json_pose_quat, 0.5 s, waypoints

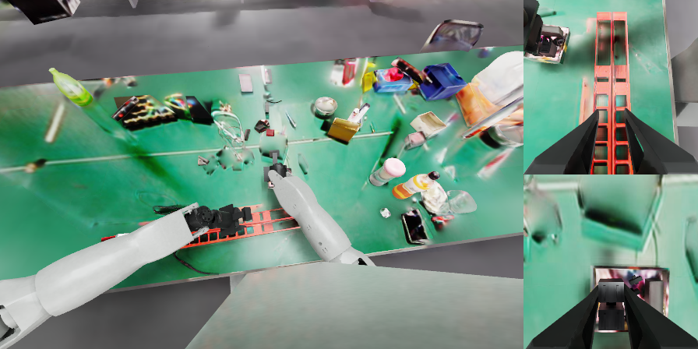R 519 -60 38, 41 -4 -91, -9 -100 0, 34. L 301 104 114, 1 -57 -82, -100 -2 0, 38. Base. Head -8 66. Camera 168 50 848, 40 -6 -91, -14 -99 0
{"right": {"position": [0.519, -0.060, 0.038], "rotation": [0.010, 0.976, -0.043, 0.211], "gripper": 0.034}, "left": {"position": [0.301, 0.104, 0.114], "rotation": [0.208, 0.683, -0.668, 0.210], "gripper": 0.038}, "base": [0.000, 0.000, 0.000], "head": [-0.136, 1.150]}

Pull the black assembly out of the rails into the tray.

{"right": {"position": [0.523, -0.060, 0.041], "rotation": [0.009, 0.976, -0.043, 0.215], "gripper": 0.000}, "left": {"gripper": 0.040}}
